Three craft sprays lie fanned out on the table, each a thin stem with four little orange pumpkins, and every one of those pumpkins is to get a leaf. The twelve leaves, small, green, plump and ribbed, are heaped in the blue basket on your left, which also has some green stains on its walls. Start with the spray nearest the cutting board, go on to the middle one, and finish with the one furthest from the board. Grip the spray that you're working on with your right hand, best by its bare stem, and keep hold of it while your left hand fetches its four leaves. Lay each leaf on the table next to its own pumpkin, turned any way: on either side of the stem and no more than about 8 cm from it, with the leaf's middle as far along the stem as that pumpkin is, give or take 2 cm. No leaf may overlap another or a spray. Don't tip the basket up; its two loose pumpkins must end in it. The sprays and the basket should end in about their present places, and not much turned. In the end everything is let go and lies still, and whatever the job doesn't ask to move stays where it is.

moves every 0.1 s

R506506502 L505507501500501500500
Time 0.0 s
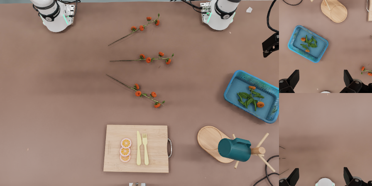C570 R352639342502599512400502503090e359595449 L611644330504600505400504506089e622597442

R512512504499498500500 L510514502500502500500
R528528509498495500491 L525534505499506500485
R543542515497492500491 L538550508499510501485
R557553523495488500483 L550564514498514501474
R563559531494486500492 L555571520498517502488
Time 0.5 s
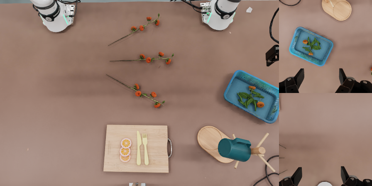C570 R362649342501599511400502496081e361595452 L620657328504600506401504514073e623597443

R565561535493485500485 L554572524497520502477
R563561537493484499492 L551571526497521503488
R560561535492482498485 L547570525497522503477
R559560533492481497492 L545569523497523503487
R558559532492479496485 L543569520497523504480
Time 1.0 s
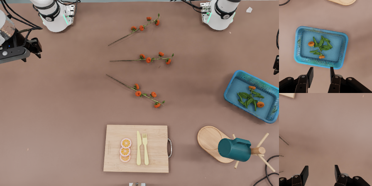C570 R389676351499600503404500471057e362594465 L644688334504600504409502542037e626596448

R559558531492479496492 L543570519497523504491
R559557530492478495485 L540571516497521504492
R559556529493478495492 L537572512497519504500
R558556528493478494485 L528567507498515504500
R558557526494478494492 L521560503498512503500
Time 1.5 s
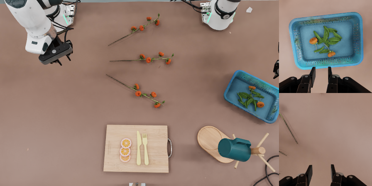C570 R412699360503600495416499445038e364594467 L660715340502600502422501563029e630597444

R558559524494479494489 L512545500499508503500
R559562521495479494500 L505532497499506502500
R559567520496480494500 L501518496498504502500
R559569518497481495500 L499509496498502502500
R555571516498483495500 L499503497498501502500
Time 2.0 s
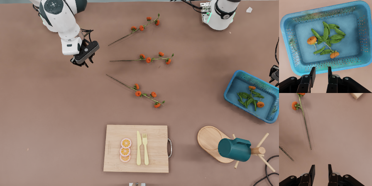C570 R431720368509599489431499427031e368594460 L662727341502600502426500568029e632599438

R552571514498484495500 L499500498498501502500
R542565510499487496500 L499499498498501502500
R532558507499489497500 L499499498498501502500
R521543502499492499500 L499499498498501502500
R514530498498494499500 L499499498498501502500
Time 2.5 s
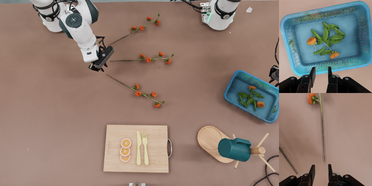C570 R446746374516598491444501417031e379600440 L662727340501600502427499568029e632599438

R510516495498496499500
R507508494498498499500
R505502494
R504499494
R504499495
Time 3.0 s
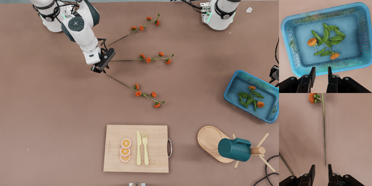C570 R447750374517598490445501416031e381602436 L662727340500600501427499568029e632599438

R503499495
R503500497
R502500498
hold
hold
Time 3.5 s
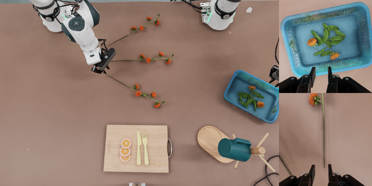C570 R448749373517598489447500415031e381602436 L662727340500600501427499568029e632599438

hold
hold
hold
hold
R502508498 L497504495500497500500
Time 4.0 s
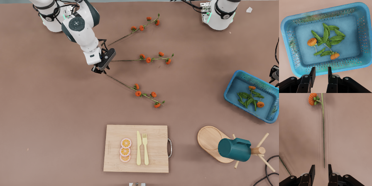C570 R448749373517598489446500416031e381602436 L662727340500600501427499568029e632599438

R503516495 L495508489500495500500
R505527494 L491518475500487500500
R507535492 L487528462500480500500
R507535493 L484537451501474500500
R507532494 L484543444501471500500
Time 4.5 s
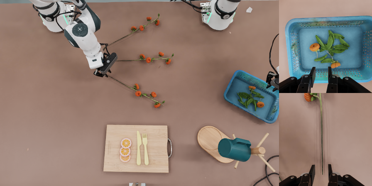C570 R449759371517598489446500416031e386607429 L659731333500600499415501553029e633601432

R506523496 L486550443502471500500
R505516496 L488555446502472500500
R504509497 L493560458502480500500
R503505498 L497562469502487500500
R501502499 L501557480501493500500
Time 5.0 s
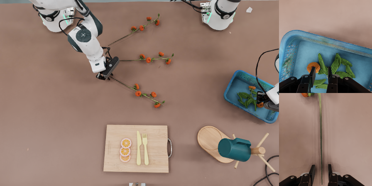C570 R450765370517598490446500416031e389611424 L654749320499600499405500530029e634611415

L502551486501495500500
L502540489501497499500
L502531490501497499500
L502524491
L502520491
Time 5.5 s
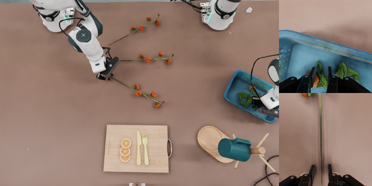C570 R450765370517598489446500416031e389612424 L654760319499600500404499529029e636617408

L502517492
L501515492
L501513492
L501512492
L501511493
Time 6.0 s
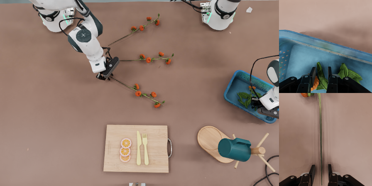C570 R450765370517598489446500416031e389612424 L654762319499600500404499529029e636618406

L501510493
L501510493
L501510493
L501510494
L500508495
L500504497
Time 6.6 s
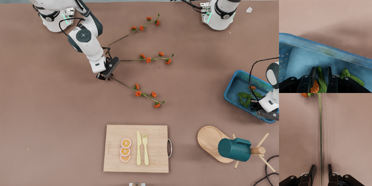C570 R450765370517598489446500416031e389612424 L654764318499600500404499527029e636620404

hold
L501498501
L501497502
L501497503
L501497503
L500497503
L500497503
L500497503
L500497503
L500498503
R500499500500500500470 L500497503
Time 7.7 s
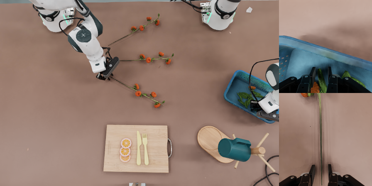C570 R450765370517598489446500416030e389612424 L654765317500600500404500527029e636621404

R500499500500500500470 L500498503
R500499500500500500472 L500498503
R500500501500500501489 L500499503
L500500502500500500470
L500501502500500500470
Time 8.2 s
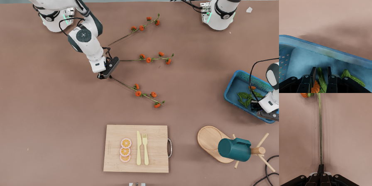C570 R450765370517598489446500416001e390611424 L654764317500600501404500527019e636621404

L500501501500500500472
L500500500500500500488
L500500500500500500490
L500500499499500500490
L500500499500500500490
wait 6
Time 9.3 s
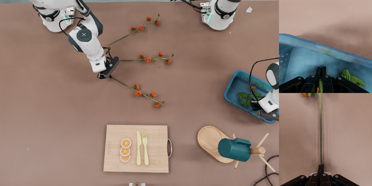C570 R450765370516598489446500416001e390611424 L654764318500600501404500527009e636621404

L500491499
L500482499
L500462500
L500445501
L499442502
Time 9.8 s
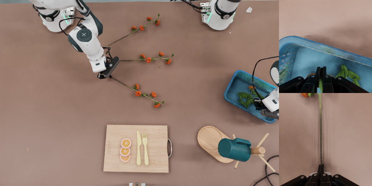C570 R450765370516598489446500416001e390611424 L655755317500600500404500527009e635617408

L499446503
L499463504
L498480505
L498494505
L498502504
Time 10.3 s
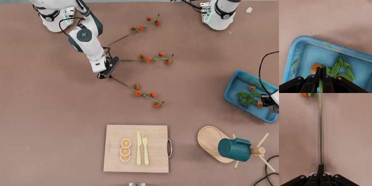C570 R450765370516598489446500416001e390611424 L655741317501600500404501527009e634610415

L498504503
L499503502
L499502501
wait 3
L491500498
L483500497
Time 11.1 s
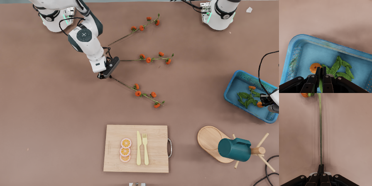C570 R450765370516598489446500416001e390611424 L654742318500600501404500527009e633610415

L460498496500499501491
L440496495
L421494496500497500491
L410491497500496499491
L406489500500496499491
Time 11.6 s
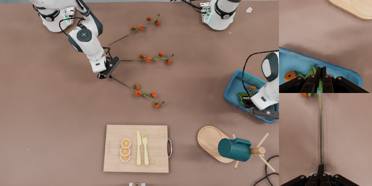C570 R450765370516598489446500416001e390611424 L629742315499600501403499524009e628610415

L407489503499495499491
L410489506499495499491
L413490508500494500491
L414491510500494500491
L414491511500493499491
